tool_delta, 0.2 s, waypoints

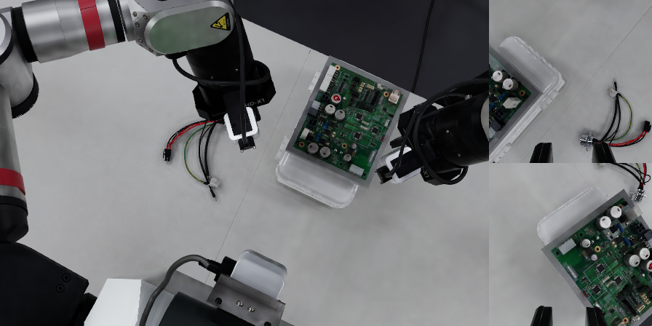R 255 908 164, -40 92 -3, -46 -17 87, 23. L -2 899 218, 23 88 -41, -95 11 -29, 27. Camera 1166, 0 99 16, 100 0 0

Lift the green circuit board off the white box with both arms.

R491509504503495493499 L499488508497495509499
